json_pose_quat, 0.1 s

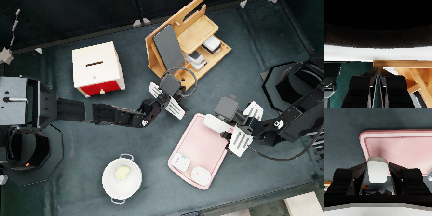R -87 -172 53, 30 30 -91, -71 71 0, 38. L 87 -86 23, 48 -78 -40, 85 53 -1, 0. Camera -181 22 665, 32 -3 -95, -22 -97 -5
{"right": {"position": [-0.087, -0.172, 0.053], "rotation": [0.199, -0.374, 0.902, 0.085], "gripper": 0.038}, "left": {"position": [0.087, -0.086, 0.023], "rotation": [0.477, 0.403, 0.732, -0.272], "gripper": 0.000}}

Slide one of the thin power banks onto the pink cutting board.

{"right": {"position": [-0.096, -0.169, 0.040], "rotation": [0.202, -0.379, 0.899, 0.080], "gripper": 0.028}, "left": {"position": [0.088, -0.076, -0.001], "rotation": [0.463, 0.411, 0.744, -0.253]}}
